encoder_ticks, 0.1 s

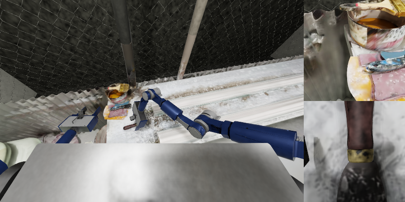R joints -52 119 60 -38 17 78 -71, 405 126 32, -11 31 -94, 94 34 0, 86. L joints -44 -89 108 -144 31 33 -22, 449 395 169, 93 0 -38, 1 -100 2, 86. Torso joints 646. Base. Camera 118 2 720, 58 0 -81, 0 -100 0
1458,3402,2728,1611,2246,2939,1237,86,1542,1034,3274,415,2404,2423,1801,86,646,0,0,2048

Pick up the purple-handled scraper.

1458,3404,2730,1621,2244,2931,1234,86,1542,1034,3274,415,2404,2423,1801,86,646,0,0,2048
